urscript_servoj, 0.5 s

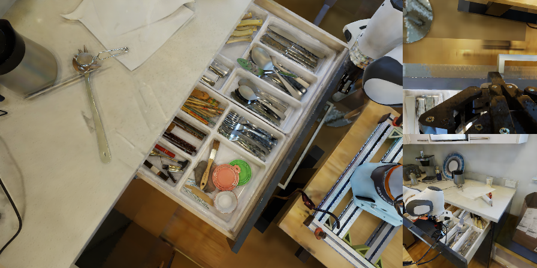R joints -10 -18 -12 -159 -9 131 -24, 297 -134 -3, -19 0 -98, -14 99 3, 1. Camera 456 354 749, 10 -13 -99, -77 -64 1
servoj([-0.1798, -0.3193, -0.2154, -2.7689, -0.1637, 2.2782, -0.4228])
rq_move(251)

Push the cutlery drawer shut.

servoj([-0.1892, -0.3281, -0.1610, -2.9907, -0.2479, 2.4267, -0.2745])
rq_move(254)
